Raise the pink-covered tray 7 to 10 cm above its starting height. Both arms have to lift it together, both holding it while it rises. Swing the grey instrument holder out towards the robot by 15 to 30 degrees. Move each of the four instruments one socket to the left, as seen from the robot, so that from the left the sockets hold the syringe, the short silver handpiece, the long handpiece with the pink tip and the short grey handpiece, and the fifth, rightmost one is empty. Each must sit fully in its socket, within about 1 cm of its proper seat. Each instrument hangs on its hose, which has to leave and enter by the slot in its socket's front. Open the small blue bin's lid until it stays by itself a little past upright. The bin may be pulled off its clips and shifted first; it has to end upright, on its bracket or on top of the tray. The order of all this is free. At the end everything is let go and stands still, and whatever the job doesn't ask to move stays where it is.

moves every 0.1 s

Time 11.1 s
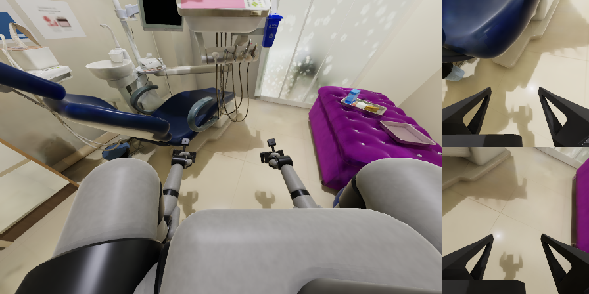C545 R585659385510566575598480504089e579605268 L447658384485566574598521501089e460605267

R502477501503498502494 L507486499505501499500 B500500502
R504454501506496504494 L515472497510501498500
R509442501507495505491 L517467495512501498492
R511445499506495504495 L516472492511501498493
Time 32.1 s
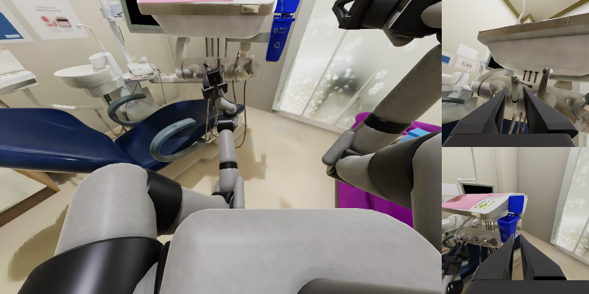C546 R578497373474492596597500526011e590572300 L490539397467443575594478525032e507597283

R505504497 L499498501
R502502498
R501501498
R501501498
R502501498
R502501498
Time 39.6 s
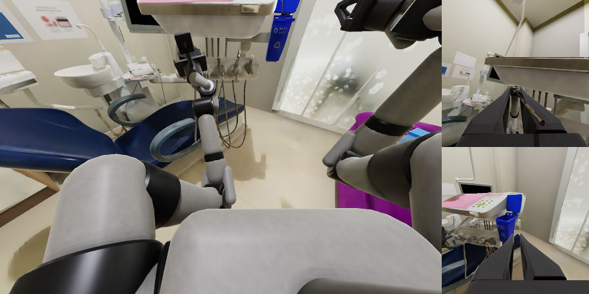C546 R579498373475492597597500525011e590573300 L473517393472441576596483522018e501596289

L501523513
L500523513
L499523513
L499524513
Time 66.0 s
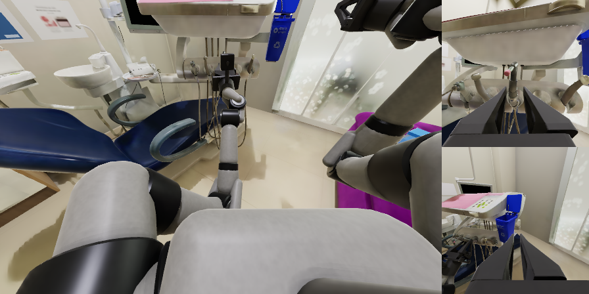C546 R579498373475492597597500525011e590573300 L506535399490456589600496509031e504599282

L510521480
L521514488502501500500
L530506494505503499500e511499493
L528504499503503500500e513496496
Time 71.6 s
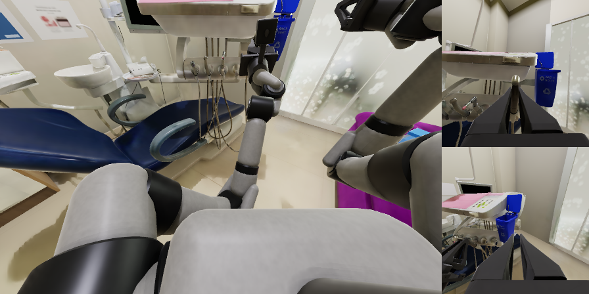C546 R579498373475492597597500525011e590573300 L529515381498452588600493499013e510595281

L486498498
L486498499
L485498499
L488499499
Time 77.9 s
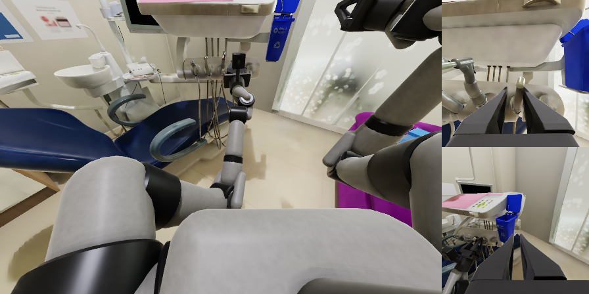C546 R579498373475492597597500525011e590573300 L519534405497452588600494500029e505594287

L504497497
L503497498
L502497498
L501498499
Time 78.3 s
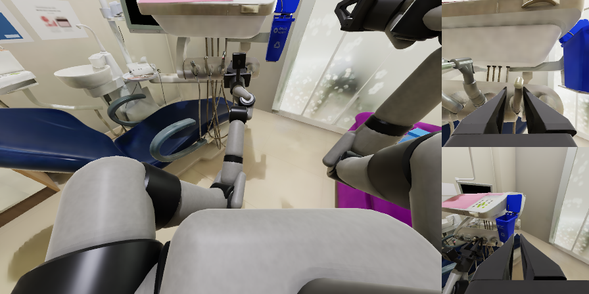C546 R579498373475492597597500525011e591573299 L519534405498452588600494499030e505595287

R498499502501501495506 L501506487
R496499504502503490506 L501513476
R494499504503504486510 L499520473
R494500504503504486507e527493483 L497524476
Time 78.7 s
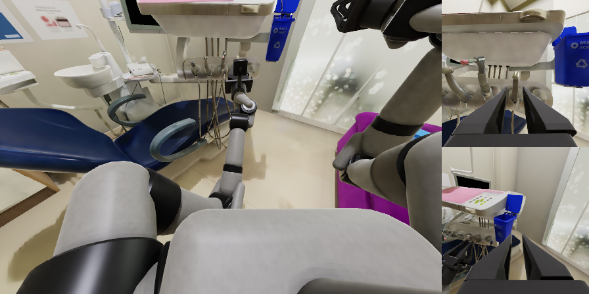C546 R578497374478492597597486521021e596571296 L520537396498451587600493498030e504599281

R495500504503504486510 L501504478496499503500
R496500504503504487506 L502486481493497505500e509502489
R496500503503504488509 L500469487494496506500e514492501
R494500503502503489507 L499463494494497505500
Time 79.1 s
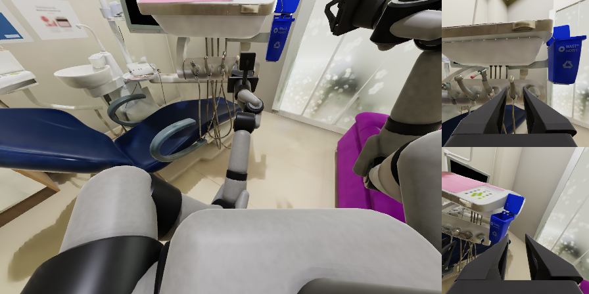C546 R576497375482492598594471515030e604568291 L522533389499458591600499501030e506601277

R495500502502502491500 L498468498494496506500
R494499502502502491506 L501459497496497506508
R493499502502503491506 L499457499495497507508
R492499503502502491500 L497456500495497507505
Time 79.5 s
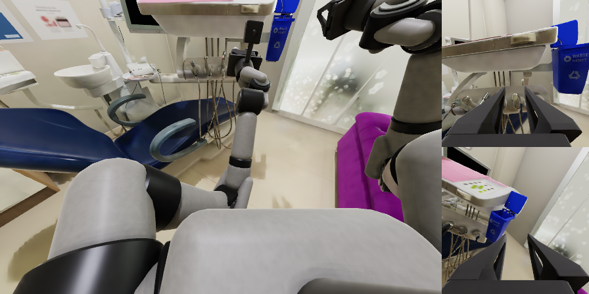C546 R574498377484493598590457511039e608564289 L521520390496470595599510507037e508593286

R486495503504503489500 L491457500496496509505
R479496505504504487500 L484461502495495511505
R484496502503502491500 L486475502497497507500e485484523
R485493502503502491506 L486481501500498510500e474491520
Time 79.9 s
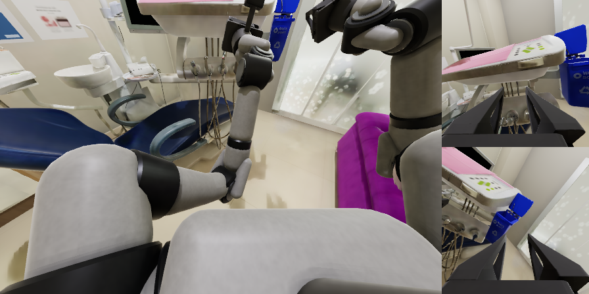C546 R567498379487492599583445506041e610559289 L517507391496475597597522510041e505584296

R480494504504503488506 L479488505499496516500
R473495505504503487507 L468491508499494519505
R477493505505504487500 L467489505500495519505
R477494506504504487505 L465492506499494519505
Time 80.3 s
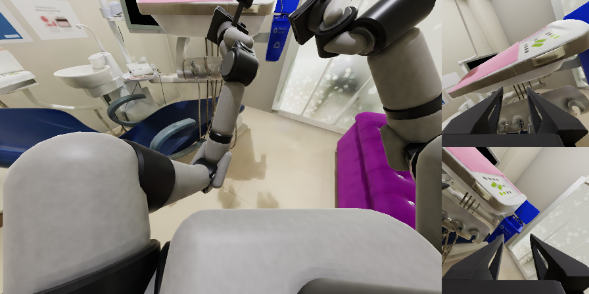C546 R556499381489490599572430501049e610550291 L505505394495476597588545515045e490583301

R478493506504504486500e491482511 L464493507499494519500
R477492505504504486505e488483512 L465493507499495519505
R474496506503503488500 L463493507499494519500
R473497506503503487505 L464492507499494520505
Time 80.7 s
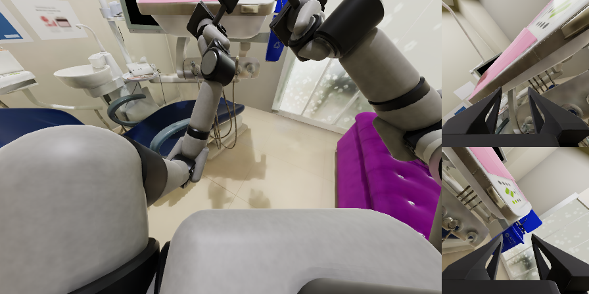C546 R546499384491488599556417495054e606543294 L491504397494478597572567520049e473581303

R476493506504504487500 L465492506499495520500e454488500
R475491506504504487505 L464492506499495519500
R474492506504504487500e482483512 L465492506499495519500
R473493506504503487500e480485512 L466493507498495519505
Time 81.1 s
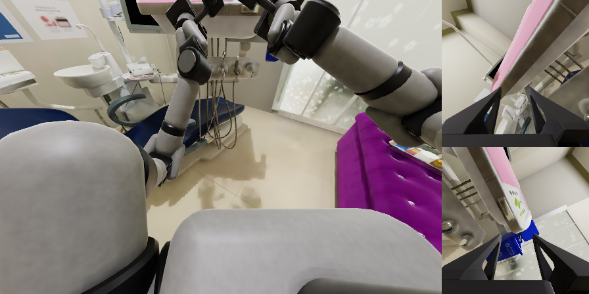C546 R537498387495485599538408488059e600534298 L477501400493477597550583523052e457577302

R471497508502503488500 L465496509497495519505
R472498509502503487500 L464497509497494519505
R471494508503503487500 L464496509498494519500
R473494508502503488500 L467496508498495517505
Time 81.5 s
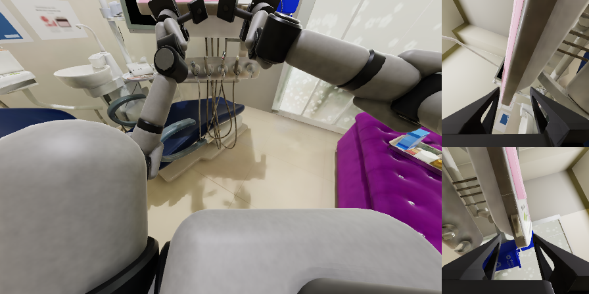C546 R527499392497484599520403485059e592526301 L463500403492477597525594524057e445573299

R476495507501502490500 L471496506498496514500
R481495505501502492500 L478497505498497511500
R489496502501501495500 L487497503498498507500
R490498502501501496500 L489497502499498506500
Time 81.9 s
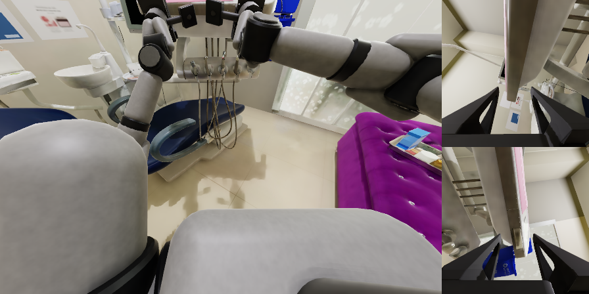C546 R521499394497483598510402483059e586521302 L456499405491478597511597523060e439569296

R490499503501501495500 L489496502499498506500
R489500503500500495500 L486497503499498505500
R490498502501500497500 L489496502500498505500
R492497502501501497500 L490496501500498504500
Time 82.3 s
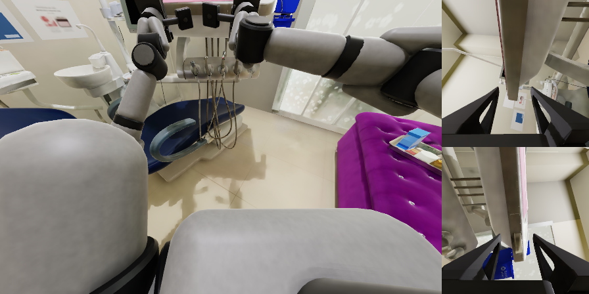C546 R519499395498482598505402482059e583519303 L453499406491479597505598521060e437568295

R490500501500500497500 L490496501500498504500
R491498501500500497500 L489494500500498505500
R492498502501501497500 L490494500500498505500
R494499501 L493495500
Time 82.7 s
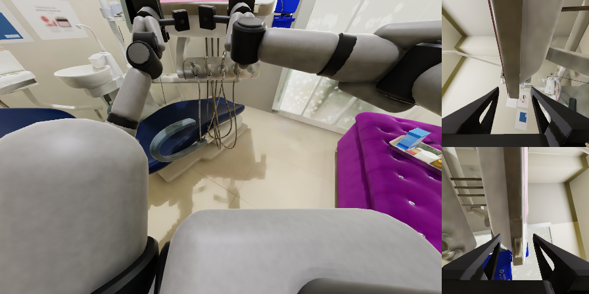C546 R516499396499482598501402482059e581517303 L450499407490480597499598520060e435566294

R495500499 L496496500
R498499499 L497496499
L498495499
R498499499 L498495499
L498496499
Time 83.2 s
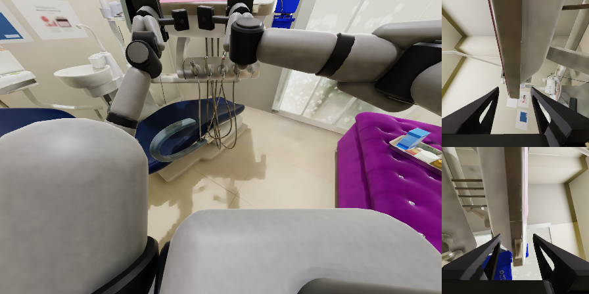C546 R515499396498482598501402482059e580517303 L450499407490480597498598520060e435566294

L498497499
L498499499
hold
hold
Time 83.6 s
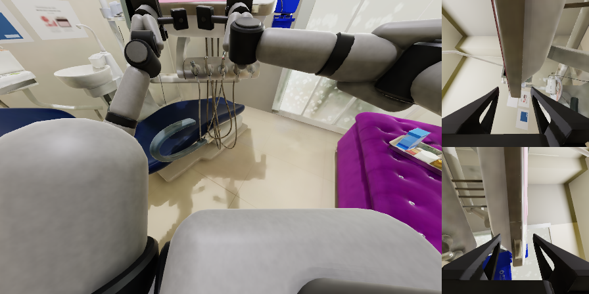C546 R515499396498482598501402482059e580517303 L449498407490479597498598521060e435566294

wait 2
R501499508 L500498508
R501497515 L499497514
R499497516 L499496515
R497497508 L505498509
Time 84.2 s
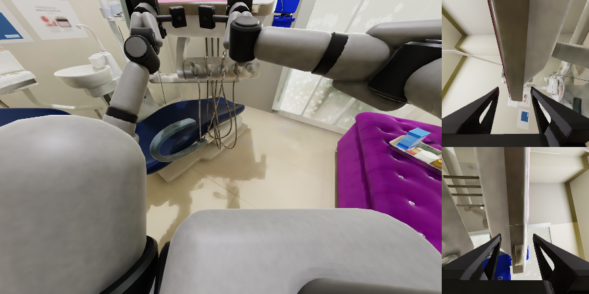C546 R516498401500482598500402482059e578517304 L447497411489479597497598521060e436563296

R497498506 L504499508
R498498507 L503499508
R500497508 L503499509
R498498508500498500500 L504499508
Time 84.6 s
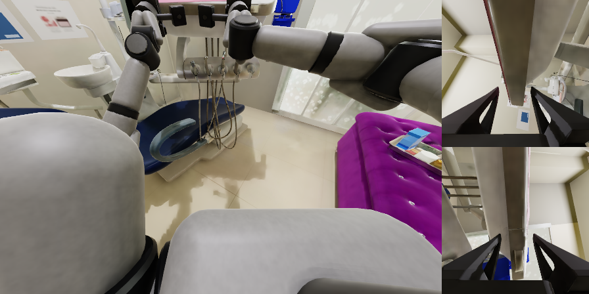C546 R515497404499482598500402482059e577517305 L446496414489479597497598521060e437561298

R498498508 L504499508
R500498508 L504500508
R499499505 L503500506
R499500502499499501460 L505500503500501500460
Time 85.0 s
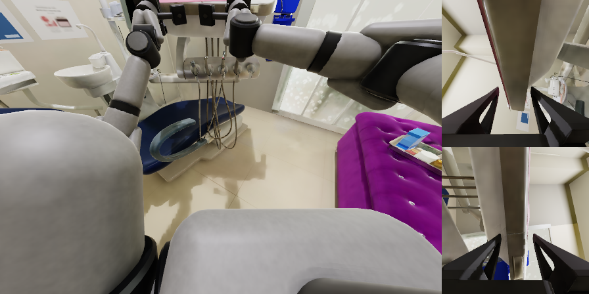C546 R515497406498482598499402482052e576517305 L446496416489479597497598521053e438560299

R499500501499499500460 L505501502500501500460
R499500501500499500460 L504501501500501500460
R499502501499499501468 L504501501500501500469
R500502501499500501468 L504501501500501500468
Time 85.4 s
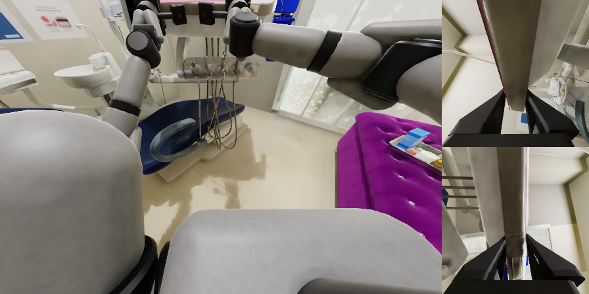C546 R515496406498481598499402481033e575517305 L446496416489479597498598521033e439559300

R499502501499499500468 L504501501500501500468
R499502501 L504501501
R500502501 L504501501
R499502501 L504501501
R499502501 L504501501
R499502501 L504501501
R499502501 L504501501
R499502501 L504501501
R500502501 L504501501
R498493504 L503492503
R497484506 L502483506
R496479508 L501477507
R496479508 L501476506
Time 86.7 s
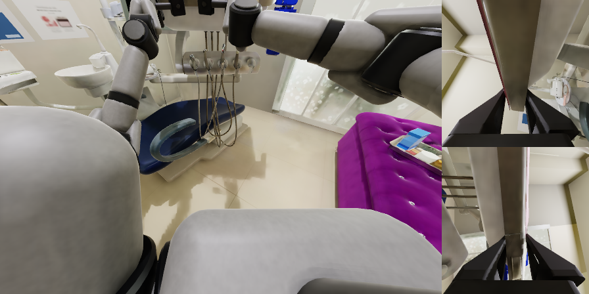C546 R515490408498482598499402482033e573514305 L446490418489479597498598521033e440554302

R496479507 L501477506
R496479507 L501476506
R496478507 L501476506
R496478507 L501476506
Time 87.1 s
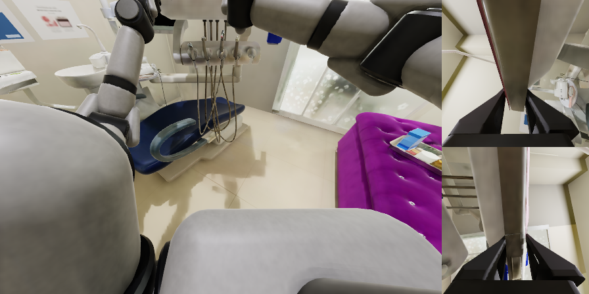C546 R514481410499482598499402482033e569511304 L445481421489479597498598521033e442547304

R496478507 L502476506
R496478507 L502476506
R497487504 L502485503
R498496501 L503494500
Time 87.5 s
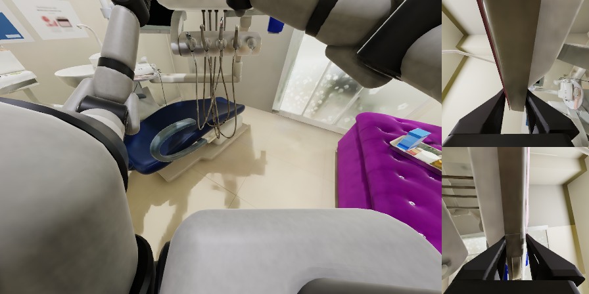C546 R513475412499482598499402482033e565508304 L444475423489479597498598521033e445540306

L503499500
L503499499
L503499499
L503499500
L503499500
L503499500
R499500501500499501524 L503499500500501500524
R499500501500500501524 L503499500500501500524
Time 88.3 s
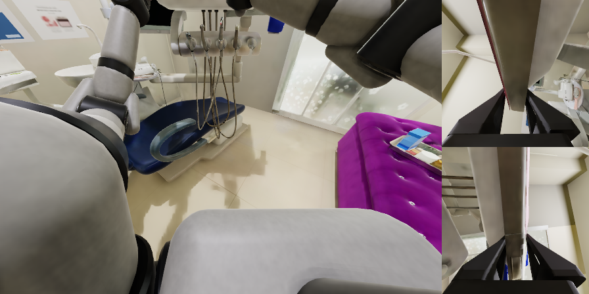C546 R513475412498482598499402482043e565508304 L445474423490479597497598521043e445540306

R499500500500500501521 L503499499500500500522
L499500499500499499505
L498502500
L498503501
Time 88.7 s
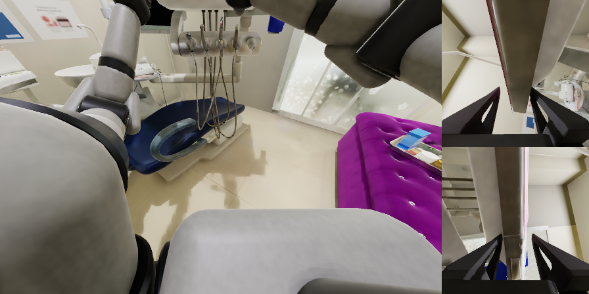C546 R512474412498482598500402482055e565508303 L446473423491478597498598522055e445541306

L498503501
R501503485 L500506487
R501506471 L502508473
R501503478 L499508479
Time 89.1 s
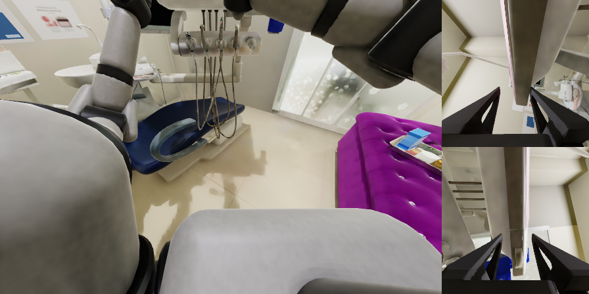C546 R511477406497483599500401483055e570508302 L449473416491477597498597523056e442545304

R518503486500498499495 L494512480
R529508485499496499495 L498511471
R539512491499496499486 L500507479
R542516501498495500489 L496507496
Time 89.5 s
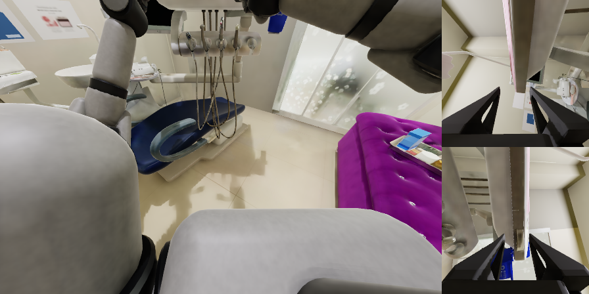C546 R520480401490485598500401485041e583509298 L449475408491477597497597523056e437551300

R542516504498494500495 L495507503
R530508502499497500500 L496505502
R528509502499497500490 L496505502
R526511500499493500490 L496505502
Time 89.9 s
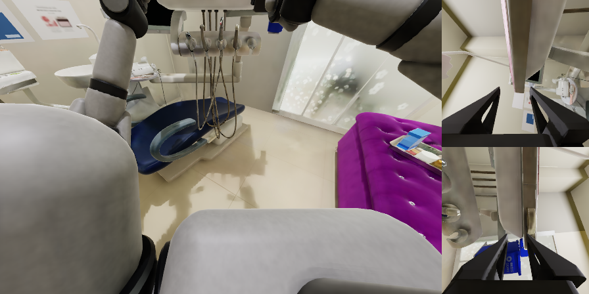C546 R531485401481488597501401488031e594512293 L448476408491477597497597522056e437551300

R538515502498494500494 L497504501
R531511503 L498501500
R525514503499497500491
R518518501499492499491
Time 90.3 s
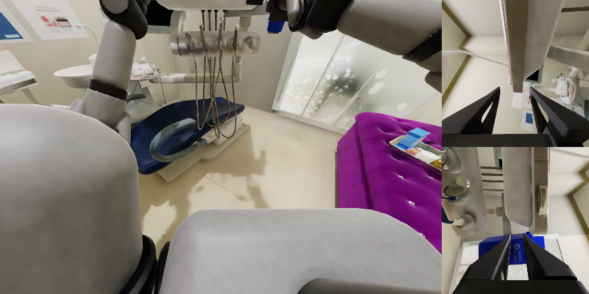C546 R541490402474490596502400490021e602515288 L448477408490478597498598522056e437551300

R527523503498494499495
R528529506498498500494
R521531505498498500494
R515528504498498499500
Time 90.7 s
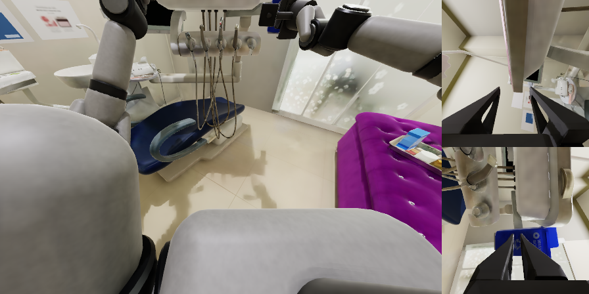C546 R548501403468494595502400494012e608519285 L448477408490478597498598522056e437551300

R513530505498499499495
R510533506498498499495
R508537506497498499500
R507525504
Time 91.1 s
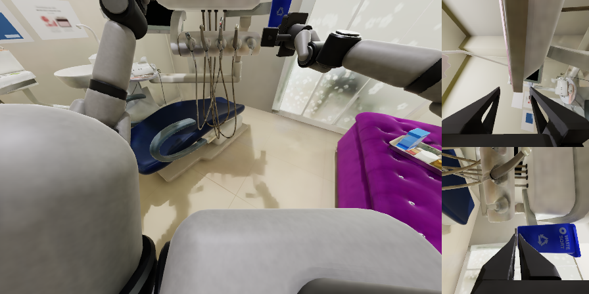C546 R551514405465498594502400498005e609523285 L448477408490478597498598522056e437551300

R505517503499499499495
R504514502500499499495
R506516503
R505516503500499499500
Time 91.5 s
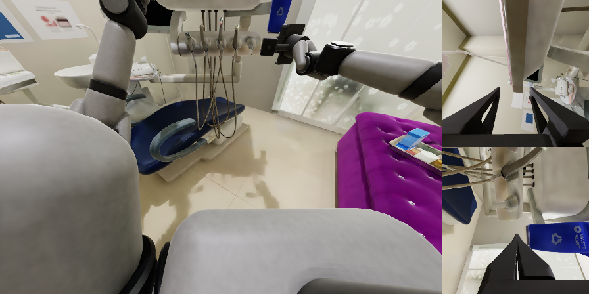C546 R552519406464499593501400499000e610525285 L448477408490478597498598522056e437551300

R504513502
R503510502
R502509501499500499500
R502509501
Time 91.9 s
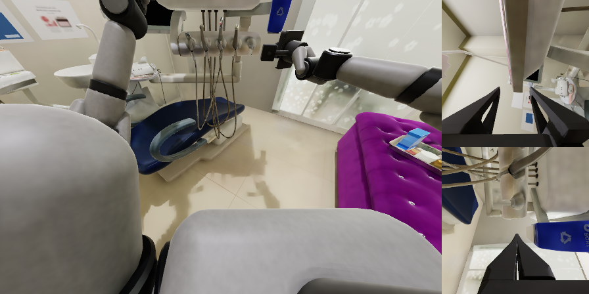C546 R553522407464499593500400499000e610526285 L448477408490478597498598522056e437551300

R502509501e502509501
R502510501e502509501
R501508501
R499503499
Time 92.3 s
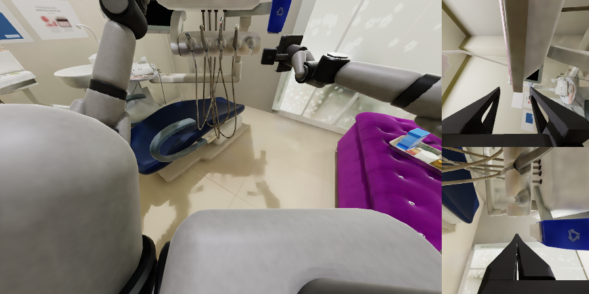C546 R554525408464500593500400500000e610528286 L448477408490478597498598522056e437551300

hold
hold
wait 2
R494501513
R489501526
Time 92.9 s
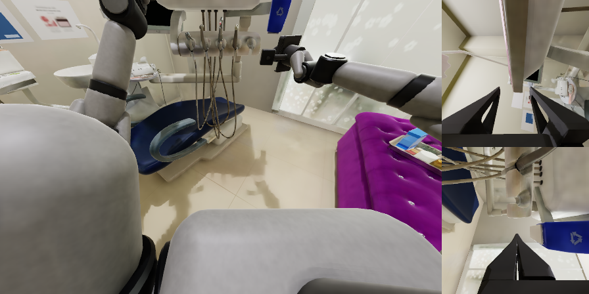C546 R554525409464500593499400499000e610529287 L448477408490478597498598522056e437551300

R484500533499499501500
R481498531
R483498530
R482498529
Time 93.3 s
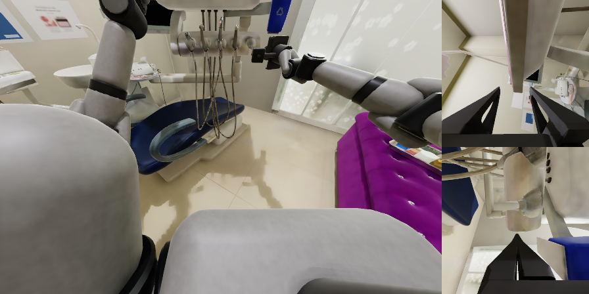C546 R548527423464501593499400501000e600534298 L448477408490478597498598522056e437551300

R483496517
R483495506
R487495495499500499500
R486495487499501499500
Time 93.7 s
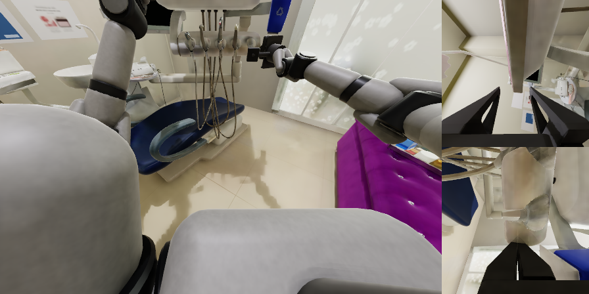C546 R545527426466502594499400502000e596534301 L448477408490478597498598522056e437551300

R481494478498501499500
R479494475497501499500
R477494474497501499500
R476494474497501499500
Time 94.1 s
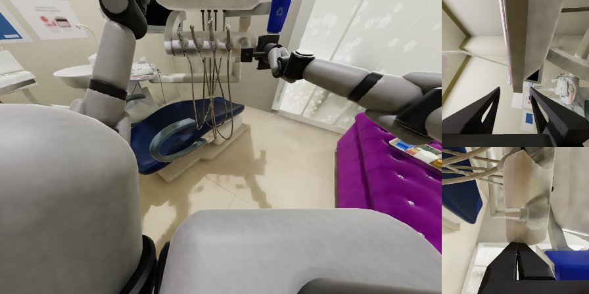C546 R539527417470507595498400507000e599531297 L448477408490478597498598522056e437551300

R475494475497501499500
R475494475497501499500
R473493475497501499500
R472494475497501499500
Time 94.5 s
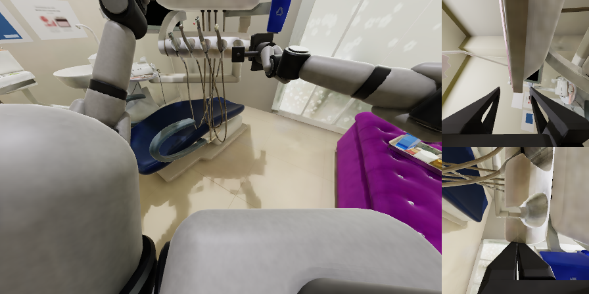C546 R532527407474513596496401512000e599527296 L448477408490478597498598522056e437551300

R471494476497500499500e494495502
R471494477497500499500e492495504
R479495486
R480494487499500500500
